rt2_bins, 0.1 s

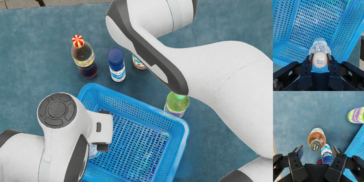R 648 -5 234, 0 0 -100, -100 -3 0, 64. L 355 166 168, -1 0 -100, -100 3 1, 28. Camera 206 28 1081, 30 0 -95, -2 -100 0

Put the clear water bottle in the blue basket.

0 128 128 128 128 128 128 63 128 128 128 128 128 128 254
